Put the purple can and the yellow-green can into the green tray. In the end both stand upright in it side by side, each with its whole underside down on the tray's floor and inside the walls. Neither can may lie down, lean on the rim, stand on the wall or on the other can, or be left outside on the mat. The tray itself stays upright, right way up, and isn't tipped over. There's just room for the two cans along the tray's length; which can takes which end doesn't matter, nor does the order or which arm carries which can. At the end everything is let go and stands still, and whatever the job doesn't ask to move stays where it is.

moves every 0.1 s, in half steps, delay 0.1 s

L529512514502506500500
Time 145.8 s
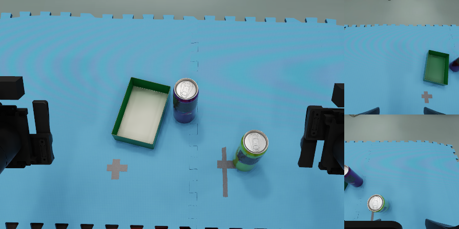C567 R566658305504570572600499496074 L438657307499570571600502500074

L556524527504512500500
L593544546508520500500
L616570559506524500500
L622596567504524500500
L624604571502522500500
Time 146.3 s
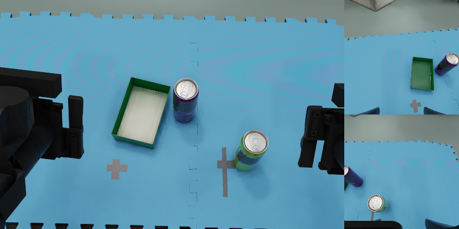C567 R566658305504570572600499496074 L457661315513564575598501483074

L623596573508522500500
L627586576512522497500
L627584576512524497500
L627584574512524497500
L616574567512522497500
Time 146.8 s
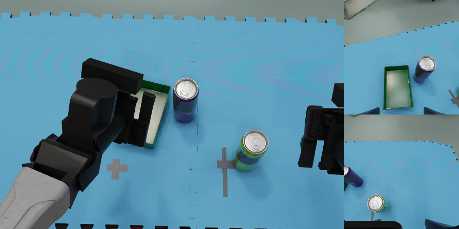C567 R566658305504570572600499496074 L483678327528562574593501464074

L610552565514522495500
L592528559516520493500
L577522551514518495500
L548520531508514498500
L529524514502510500500
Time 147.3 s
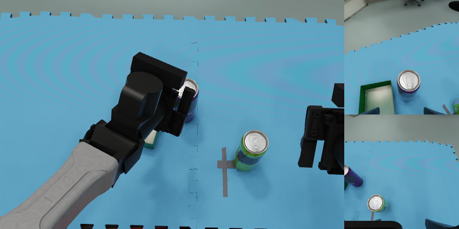C567 R566658305504570572600499496074 L499683338537555575589501455074

L514526503498506502500
L512528499496506502500
L510530499496506502500
L510530497496506502500
L508528498496504502500
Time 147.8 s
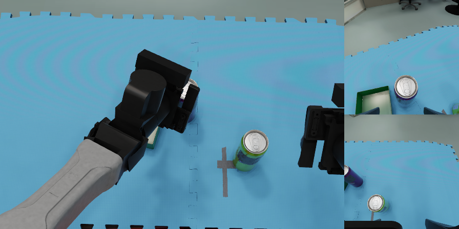C567 R566658305504570572600499496074 L500684339539554575589501454074

L506520496
L504510496
L502504498
hold
L498504498
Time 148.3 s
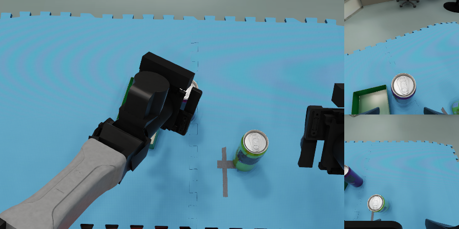C567 R566658305504570572600499496074 L501686338540555574588501452074

L498504498
L496504498
L496504498
L498504498
L498504498
L498504498
L498504498
L507522512
L516540527
L527560544
L538564558
L540544562506500498500
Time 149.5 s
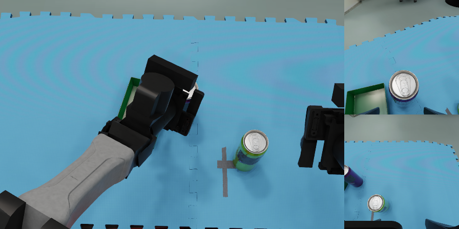C567 R566658305504570572600499496074 L503698342538559571588501452074

L540524562510500495500
L535504554512500495500
L531494546512500493500
L520486533510500495500
L513484521508500496500
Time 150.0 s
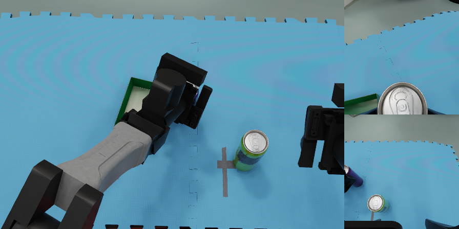C567 R566658305504570572600499496074 L508706349539558572588501452074

L511482515506500498500
L509482515506500498500
L509482513
L509484511
L507488510
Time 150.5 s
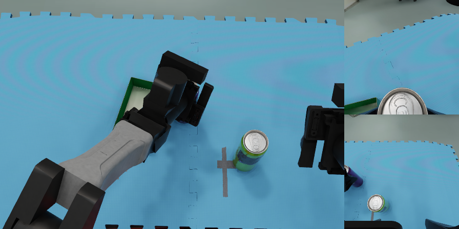C567 R566658305504570572600499496074 L509704350539556573588501452074

L504494506
hold
hold
hold
hold
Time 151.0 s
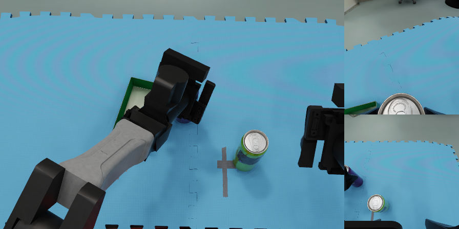C567 R566658305504570572600499496074 L509704351540555573588501452074

hold
hold
L500498500500500500467
L500498500500500500467
L500498500500500500480
L500498500500500500486
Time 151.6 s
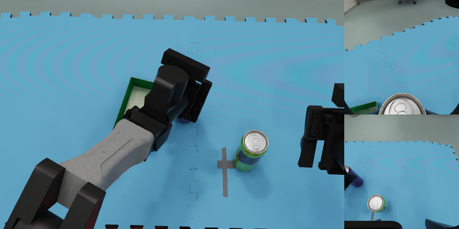C567 R566658305504570572600499496074 L509704351540555573588501452055

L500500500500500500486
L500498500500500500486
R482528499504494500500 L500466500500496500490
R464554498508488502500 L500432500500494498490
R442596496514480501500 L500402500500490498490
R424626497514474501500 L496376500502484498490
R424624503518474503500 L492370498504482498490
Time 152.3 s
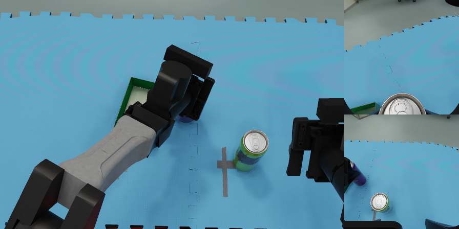C567 R559670302498567575600499504074 L511700352538558572588501452055

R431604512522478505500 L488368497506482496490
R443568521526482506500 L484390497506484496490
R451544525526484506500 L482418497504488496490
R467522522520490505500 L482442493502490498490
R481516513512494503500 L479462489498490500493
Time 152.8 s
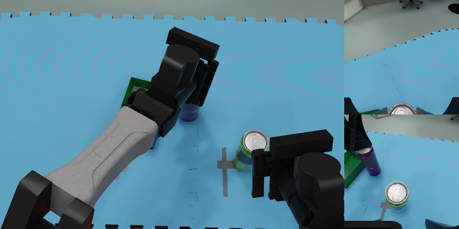C567 R548685303488558580599499516074 L512687353537554576590501456030

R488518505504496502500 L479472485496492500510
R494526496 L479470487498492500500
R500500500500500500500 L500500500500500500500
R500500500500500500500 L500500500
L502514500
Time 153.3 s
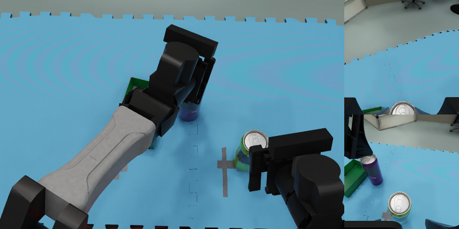C567 R548682306487553584599499517074 L511684352535555576591501458041

L502514500
L502516500
L502514500498500502533
L502514500498500502533
L500516500498500502520
L502514500
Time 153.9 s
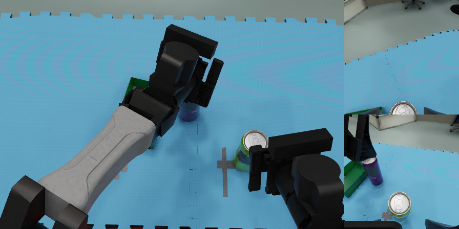C567 R548682306487553584599499517074 L511684352535555576591501458075

L502514500
L502514500
L502534502
L502554502
L504582504
L504610504
L504618500
L504610500
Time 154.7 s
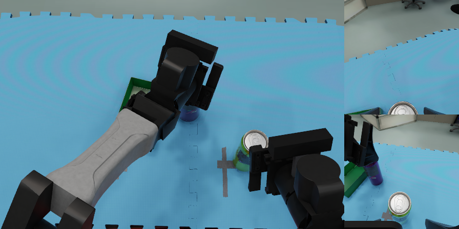C567 R548682306487553584599499517074 L511694352534556575591501458074

L504580502
L506554508
L504534508506500496500
L504526506
L500528502
